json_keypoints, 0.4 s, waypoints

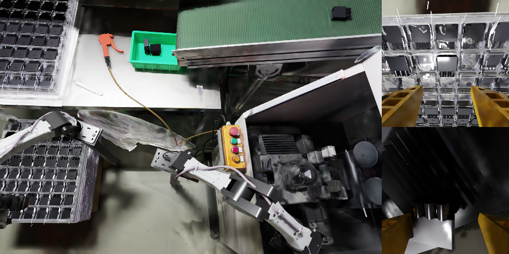R -107 -700 15, 17 -12 -98, -96 22 -20, 82. L -371 412 -219, 4 -1 -100, -29 96 -2, 62. Camera -161 -247 956, 34 2 -94, 32 -94 10
{"right": {"points": [-127.3, -685.5, 132.3, -57.6, -711.1, 25.0, -155.6, -689.0, 5.0]}, "left": {"points": [-375.0, 413.2, -99.4, -382.5, 451.8, -220.0, -358.6, 373.1, -218.7]}}

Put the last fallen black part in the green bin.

{"right": {"points": [-111.5, -686.0, 135.1, -42.5, -709.9, 26.8, -141.7, -689.4, 8.1]}, "left": {"points": [-374.8, 412.4, -99.5, -383.3, 452.4, -219.7, -359.0, 373.0, -219.2]}}
